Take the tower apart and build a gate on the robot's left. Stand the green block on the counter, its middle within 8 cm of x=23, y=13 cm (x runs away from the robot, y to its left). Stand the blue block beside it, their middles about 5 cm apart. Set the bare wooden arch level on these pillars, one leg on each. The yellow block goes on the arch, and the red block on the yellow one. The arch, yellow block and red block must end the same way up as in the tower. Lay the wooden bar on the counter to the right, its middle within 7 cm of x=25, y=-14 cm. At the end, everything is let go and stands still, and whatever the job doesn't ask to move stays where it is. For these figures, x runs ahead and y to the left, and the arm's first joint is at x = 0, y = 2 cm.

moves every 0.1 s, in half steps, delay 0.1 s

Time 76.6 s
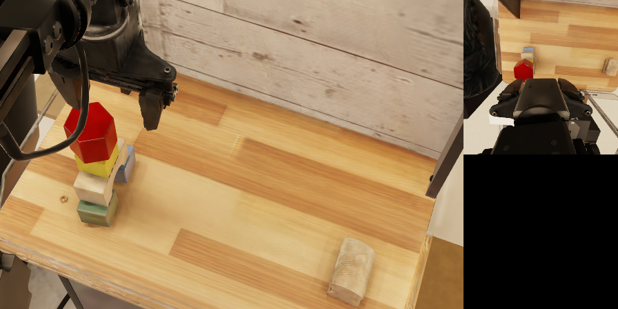C561 R478621326499600500404499528055

hold
hold
hold
hold
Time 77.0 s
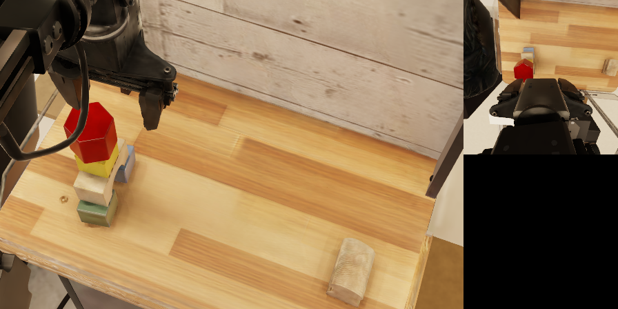C561 R478621326499600500404499528055

done
